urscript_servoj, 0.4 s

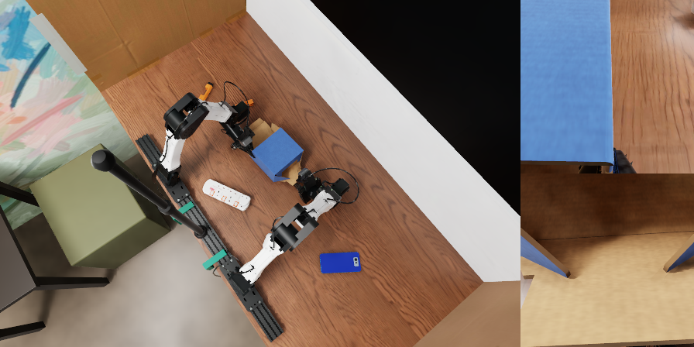R joints 7 137 95 -44 -55 -85, 427 -64 25, -6 81 -59, 100 6 -1, 30. L joints 6 117 61 -38 72 95, 334 130 78, 9 -94 -32, -100 -9 -1, 2. Camera 56 -272 1349, 19 24 -95, 81 -59 1
servoj([0.1190, 2.3941, 1.6623, -0.7635, -0.9608, -1.4758]) # right
rq_move(175) # right
servoj([0.1129, 2.0391, 1.0624, -0.6587, 1.2541, 1.6543]) # left
rq_move(249) # left

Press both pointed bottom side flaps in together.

servoj([0.1152, 2.4001, 1.6654, -0.7618, -1.0356, -1.4929]) # right
servoj([0.1081, 2.0451, 1.0660, -0.6631, 1.2326, 1.6617]) # left
rq_move(255) # left
